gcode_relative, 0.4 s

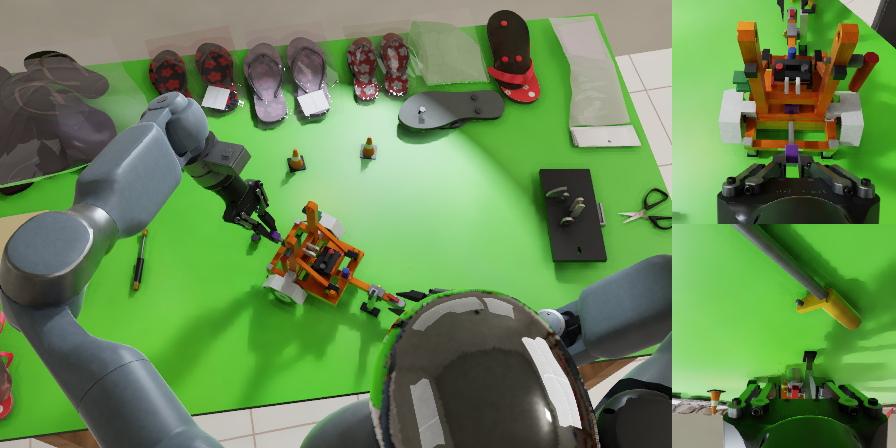R 349 -82 44, 54 68 -49, -78 62 0, 30. L 509 121 75, -30 -39 -87, -79 61 0, 14. Camera -38 104 1206, 43 -8 -90, -18 -98 0

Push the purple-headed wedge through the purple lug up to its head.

T1 G91 G1 X0.7 Y0.6 Z-0.2 A0.1 B-0.1 C0.1 S0.0
T2 G91 G1 X-1.9 Y-3.6 Z-3.2 A0.0 B0.0 C0.0 S0.0
